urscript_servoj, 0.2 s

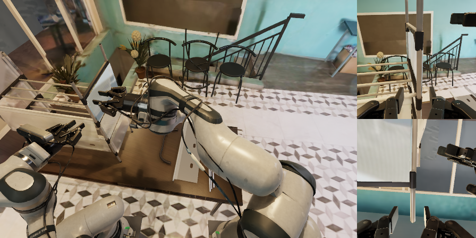R joints 34 -9 16 -112 117 144 59, 380 296 648, 14 99 5, -99 14 -5, 46. L joints 32 -78 16 -166 -58 124 79, 324 408 541, 93 -30 -23, -31 -95 0, 45. Camera -97 -42 1116, 63 3 -78, 4 -100 0
servoj([0.5983, -0.1549, 0.2847, -1.9495, 2.0348, 2.5121, 1.0375]) # right
rq_move(124) # right
servoj([0.5608, -1.3542, 0.2762, -2.8974, -1.0060, 2.1707, 1.3759]) # left
rq_move(126) # left

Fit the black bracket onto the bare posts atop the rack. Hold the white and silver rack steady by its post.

servoj([0.5997, -0.1442, 0.2854, -1.9343, 2.0327, 2.5126, 1.0496]) # right
rq_move(127) # right
servoj([0.5557, -1.3646, 0.2777, -2.9023, -1.0043, 2.1728, 1.3704]) # left
rq_move(127) # left
